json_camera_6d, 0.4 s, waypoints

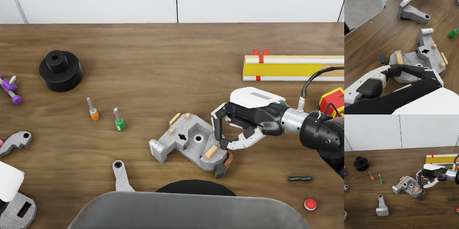R 95 53 907, -62 67 42, -56 -74 36, 0, tips -5 135 175, -4 152 172, -14 122 115, -33 124 111, -52 127 109. L -332 177 904, -19 45 87, 31 -82 48, 94, tips 9 81 184, 7 195 178, 17 123 114, 36 124 110, 55 127 108. Camera 864, -6 -52 -85
{"right": {"position": [0.095, 0.053, 0.907], "rotation": [-0.555, 0.009, -0.832, -0.559, -0.745, 0.365], "gripper": 0.000, "thumb": [-0.005, 0.135, 0.175], "index": [-0.004, 0.152, 0.172], "middle": [-0.014, 0.122, 0.115], "ring": [-0.033, 0.124, 0.111], "little": [-0.052, 0.127, 0.109]}, "left": {"position": [-0.332, 0.177, 0.904], "rotation": [-0.932, -0.362, -0.019, 0.309, -0.819, 0.484], "gripper": 0.094, "thumb": [0.009, 0.081, 0.184], "index": [0.007, 0.195, 0.178], "middle": [0.017, 0.123, 0.114], "ring": [0.036, 0.124, 0.110], "little": [0.055, 0.127, 0.108]}}

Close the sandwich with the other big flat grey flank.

{"right": {"position": [0.095, 0.053, 0.907], "rotation": [-0.555, 0.009, -0.831, -0.558, -0.745, 0.365], "gripper": 0.000, "thumb": [-0.005, 0.134, 0.175], "index": [-0.004, 0.151, 0.172], "middle": [-0.014, 0.122, 0.115], "ring": [-0.033, 0.124, 0.111], "little": [-0.052, 0.127, 0.109]}, "left": {"position": [-0.334, 0.182, 0.914], "rotation": [-0.931, -0.365, -0.015, 0.313, -0.818, 0.483], "gripper": 0.099, "thumb": [0.009, 0.082, 0.184], "index": [0.007, 0.195, 0.178], "middle": [0.017, 0.123, 0.114], "ring": [0.036, 0.124, 0.110], "little": [0.055, 0.127, 0.108]}}
